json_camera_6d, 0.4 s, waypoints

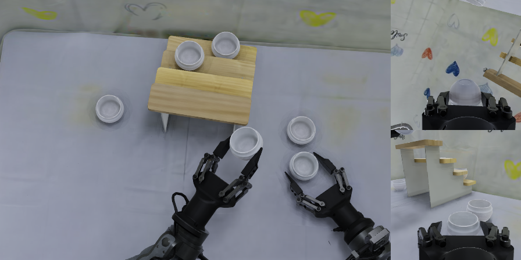R 226 75 1352, -55 -70 46, 82 -55 15, 76. L 93 26 1166, 58 -82 1, -70 -49 52, 60. Camera 1355, 0 -26 -97
{"right": {"position": [0.226, 0.075, 1.352], "rotation": [-0.141, -0.461, -0.876, 0.823, -0.546, 0.155], "gripper": 0.076}, "left": {"position": [0.093, 0.026, 1.166], "rotation": [0.424, 0.305, 0.853, -0.698, -0.490, 0.522], "gripper": 0.060}}

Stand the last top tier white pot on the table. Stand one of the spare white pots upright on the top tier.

{"right": {"position": [0.238, 0.075, 1.301], "rotation": [-0.144, -0.458, -0.877, 0.824, -0.546, 0.149], "gripper": 0.076}, "left": {"position": [0.085, -0.009, 1.169], "rotation": [0.240, 0.146, 0.960, -0.829, -0.483, 0.281], "gripper": 0.044}}
